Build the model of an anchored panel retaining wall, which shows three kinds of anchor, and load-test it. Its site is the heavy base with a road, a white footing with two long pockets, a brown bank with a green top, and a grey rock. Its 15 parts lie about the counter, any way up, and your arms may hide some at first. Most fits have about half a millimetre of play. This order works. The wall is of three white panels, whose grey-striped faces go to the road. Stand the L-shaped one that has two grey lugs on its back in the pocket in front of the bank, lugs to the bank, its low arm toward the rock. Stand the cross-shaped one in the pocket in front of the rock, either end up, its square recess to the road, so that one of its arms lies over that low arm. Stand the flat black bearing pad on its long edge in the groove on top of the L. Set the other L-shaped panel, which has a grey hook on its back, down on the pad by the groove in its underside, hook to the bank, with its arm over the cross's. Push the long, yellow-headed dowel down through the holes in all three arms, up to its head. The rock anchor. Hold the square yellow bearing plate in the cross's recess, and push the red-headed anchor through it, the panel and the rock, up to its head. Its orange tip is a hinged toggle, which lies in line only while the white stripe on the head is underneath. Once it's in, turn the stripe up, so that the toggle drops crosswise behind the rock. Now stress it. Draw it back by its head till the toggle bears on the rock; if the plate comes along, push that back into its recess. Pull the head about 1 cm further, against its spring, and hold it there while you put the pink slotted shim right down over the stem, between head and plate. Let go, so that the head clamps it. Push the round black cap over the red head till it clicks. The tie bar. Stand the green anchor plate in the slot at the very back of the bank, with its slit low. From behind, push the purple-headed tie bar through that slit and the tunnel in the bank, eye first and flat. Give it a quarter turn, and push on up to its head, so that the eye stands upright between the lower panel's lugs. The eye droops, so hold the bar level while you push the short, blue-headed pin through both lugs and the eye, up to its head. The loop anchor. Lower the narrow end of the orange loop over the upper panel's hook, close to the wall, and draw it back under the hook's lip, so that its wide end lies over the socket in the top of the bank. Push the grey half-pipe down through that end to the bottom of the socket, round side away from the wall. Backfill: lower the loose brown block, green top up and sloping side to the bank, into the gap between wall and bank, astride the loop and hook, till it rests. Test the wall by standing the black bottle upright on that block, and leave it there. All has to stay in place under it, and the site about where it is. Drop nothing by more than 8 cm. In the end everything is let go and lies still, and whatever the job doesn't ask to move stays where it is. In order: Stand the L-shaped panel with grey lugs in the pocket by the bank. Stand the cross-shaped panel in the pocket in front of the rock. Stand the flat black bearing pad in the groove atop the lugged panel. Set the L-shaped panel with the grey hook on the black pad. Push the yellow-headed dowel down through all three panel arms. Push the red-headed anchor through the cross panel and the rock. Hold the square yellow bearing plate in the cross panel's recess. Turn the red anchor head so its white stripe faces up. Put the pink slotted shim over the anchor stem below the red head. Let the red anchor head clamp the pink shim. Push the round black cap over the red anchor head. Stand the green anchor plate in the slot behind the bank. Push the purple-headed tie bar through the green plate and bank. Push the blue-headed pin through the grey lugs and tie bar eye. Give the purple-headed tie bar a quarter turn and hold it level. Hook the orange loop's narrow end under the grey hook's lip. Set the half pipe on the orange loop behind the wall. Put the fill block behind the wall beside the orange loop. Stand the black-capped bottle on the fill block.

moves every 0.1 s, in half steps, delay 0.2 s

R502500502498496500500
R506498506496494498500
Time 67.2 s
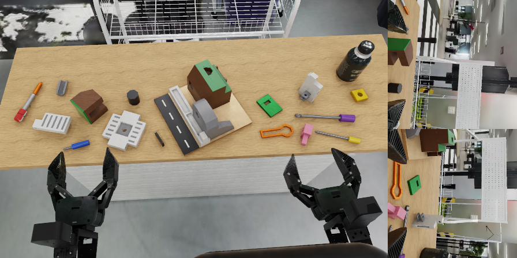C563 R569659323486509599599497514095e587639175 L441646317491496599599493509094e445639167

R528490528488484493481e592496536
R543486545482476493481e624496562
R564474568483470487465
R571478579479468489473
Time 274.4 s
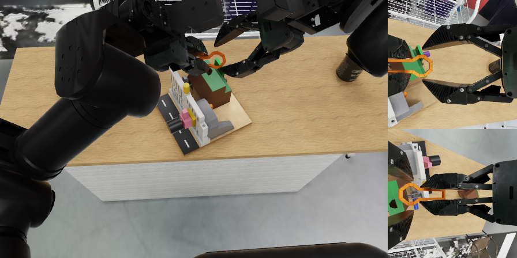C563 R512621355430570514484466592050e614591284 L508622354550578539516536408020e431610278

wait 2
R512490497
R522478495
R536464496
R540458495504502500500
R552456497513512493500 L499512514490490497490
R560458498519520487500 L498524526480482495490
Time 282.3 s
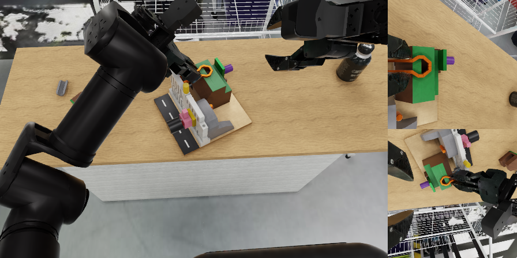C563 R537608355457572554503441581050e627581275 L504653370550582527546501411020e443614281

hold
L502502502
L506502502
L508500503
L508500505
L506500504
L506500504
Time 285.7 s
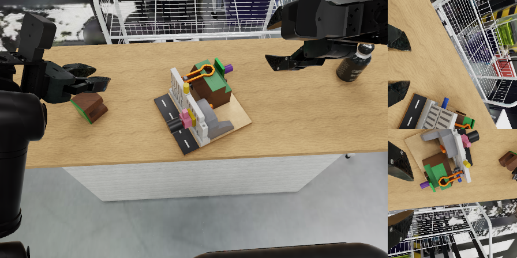C563 R537608355457572554503441581050e627581275 L441645362540567562584501446043e417631253

L380556494498458498500
L390568501496458500500
L399576505492458501500
L433574514492464501500
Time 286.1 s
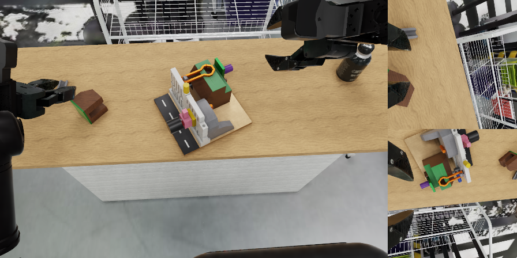C563 R537608355457572554503441581050e627581275 L416656361520567571596500473044e419637247

L463566520494472502500
L487534515498486500500
L496508504
L496496502
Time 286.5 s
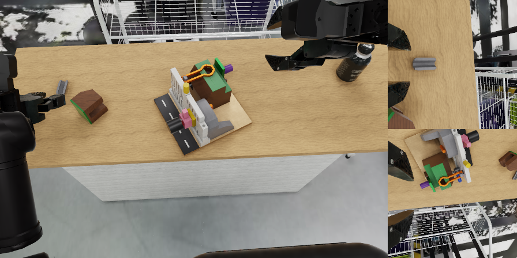C563 R537608355457572554503441581050e627581275 L404670364503571570600501495044e427641249

L498496502
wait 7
L501514514
L500524524
L503526516
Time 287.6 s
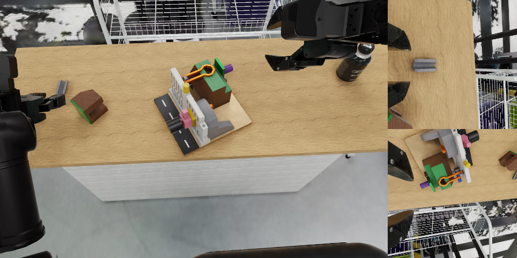C563 R537608355457572554503441581050e627581275 L403670365502571571600501497044e428641250

L503520514
L503520516
L503520514
L503516510
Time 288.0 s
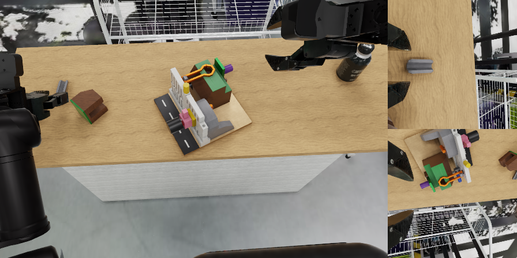C563 R537608355457572554503441581050e627581275 L403674369502571571600501497044e429640252

L504510506
L504510506
L503514508
L503514510
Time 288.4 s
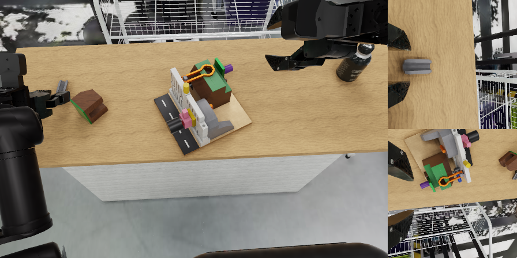C563 R537608355457572554503441581050e627581275 L403676371502571571600501497044e430640253

L503512508
L504508504500500500460
L504506500500500500460
L504504498498502498465
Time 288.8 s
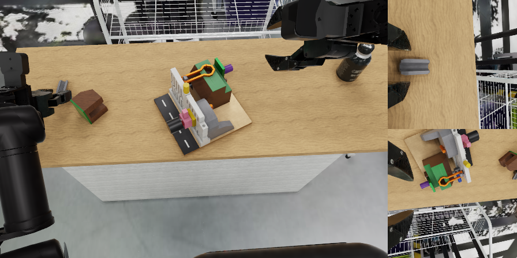C563 R537608355457572554503441581050e627581275 L403678373502571571600501497040e431639254

L502504498498500500478
L500504498498500500478
L502504498500500500478
L502504498
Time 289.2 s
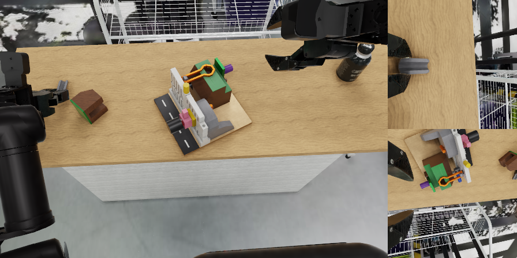C563 R537608355457572554503441581050e627581275 L404678373502571571600501497023e431639254

L502504498
L502504498
L502504498
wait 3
L500478498
L500454498
L506420506513502523490
L513398513525504546490
